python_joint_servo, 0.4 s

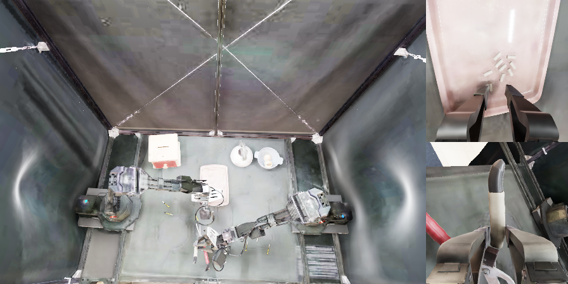R joints 18 20 24 2 -16 -57, -167 72 101, -26 84 -48, 46 55 70, 19. L joints 10 22 17 0 34 95, 70 7 24, 6 -30 -95, 4 -95 30, 20. Camera -215 21 1247, 44 -1 -90, 2 -100 2
right.servo_j([0.310, 0.353, 0.424, 0.042, -0.281, -0.989])
right.gripper.move(0.019)
left.servo_j([0.175, 0.380, 0.301, 0.002, 0.599, 1.659])
left.gripper.move(0.020)

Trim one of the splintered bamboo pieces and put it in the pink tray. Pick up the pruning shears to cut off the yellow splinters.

right.servo_j([0.310, 0.353, 0.424, 0.043, -0.281, -0.991])
right.gripper.move(0.000)
left.servo_j([0.188, 0.318, 0.350, -0.048, 0.592, 1.685])
left.gripper.move(0.021)
